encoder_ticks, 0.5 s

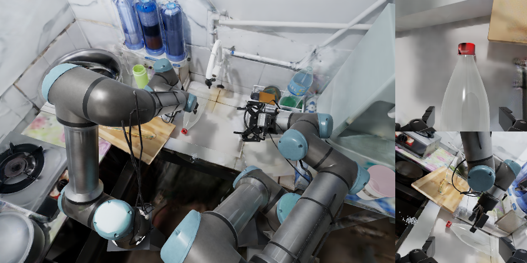R joints 44 -137 141 -76 -36 32, 337 -137 253, 45 69 -57, 86 -17 48, 87. L joints 63 -60 105 -138 -110 -5, 552 52 16, -11 -33 -94, 37 86 -34, 88. Camera -136 36 986, 51 -3 -86, -4 -100 1
2549,488,3654,1186,1633,2415,87,2761,1370,3246,474,795,1996,88

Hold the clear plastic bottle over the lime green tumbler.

2549,488,3654,1186,1633,2415,88,2748,1403,3257,426,796,1984,87
